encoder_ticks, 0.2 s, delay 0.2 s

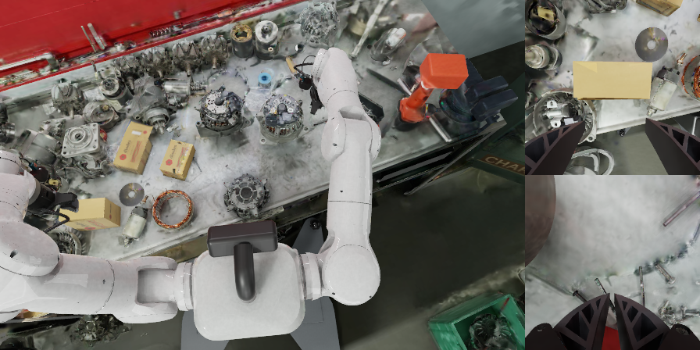R joints 12 -79 -83 -38 93 19 57, 596 -280 69, 11 1 -99, 88 -47 10, 6. L joints 92 68 -46 -107 -112 42 -41, 236 495 233, 0 0 -100, 3 -100 0, 70. Camera -48 -31 1150, 35 -2 -94, -9 -100 -1
2186,1148,1101,1617,3102,2267,2694,6,3098,2816,1521,828,778,2527,1587,70

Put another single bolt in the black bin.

2239,1148,1094,1591,3094,2276,2719,0,3098,2816,1521,828,778,2527,1587,71
